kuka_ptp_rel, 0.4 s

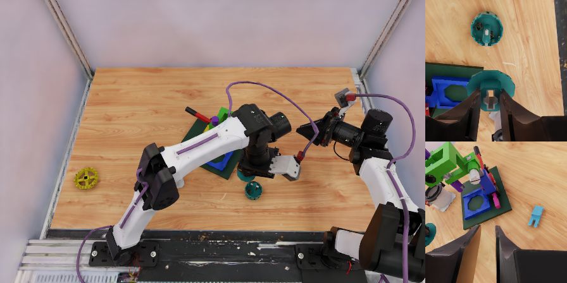R joints -13 70 40 7 -64 4, 322 -224 215, 60 78 -17, 68 -61 -40, 19. L joints -60 125 125 -83 11 50, 207 -67 159, -10 -21 -97, -93 36 2, 22. Camera -172 22 954, 52 2 -86, 1 -100 -2

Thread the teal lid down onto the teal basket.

R: GRIP(18.8)
L: PTP_REL {A1 -1.29, A2 1.75, A3 -6.48, A4 7.16, A5 -0.20, A6 -0.09}
L: GRIP(8.6)
